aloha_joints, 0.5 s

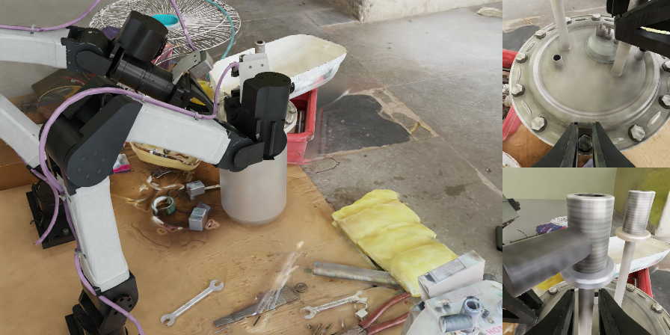R joints 11 88 53 28 -65 -9, 353 32 299, 24 97 -5, 97 -24 6, 17. L joints -20 54 46 -25 -2 0, 301 81 250, 80 -27 -54, -33 -95 -1, 10. Camera -86 -905 859, 35 74 -58, 90 -44 0
[-0.356, 0.947, 0.808, -0.432, -0.029, -0.006, 0.11, 0.188, 1.527, 0.930, 0.484, -1.138, -0.162, 0.19]

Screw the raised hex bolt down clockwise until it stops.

[-0.289, 0.947, 0.808, -0.434, 0.088, 0.057, 0.00, 0.190, 1.531, 0.938, 0.472, -1.133, -0.160, 0.00]
